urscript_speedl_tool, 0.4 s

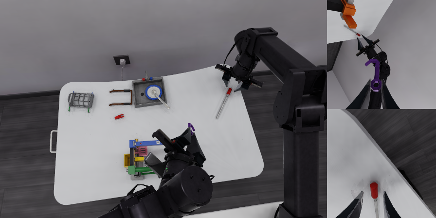R 259 717 372, -7 99 -13, 88 0 -47, 30. L 66 492 133, 30 45 84, -65 -55 53, 15. Camera 743, 0 93 37, 100 0 0

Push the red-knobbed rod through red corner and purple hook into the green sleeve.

speedl(in_tool([0.001, 0.000, 0.016, 0.00, 0.00, 0.00]), a=5) # right
rq_move(169) # right
speedl(in_tool([0.000, 0.000, 0.000, 0.00, 0.00, 0.00]), a=5) # left
rq_move(255) # left
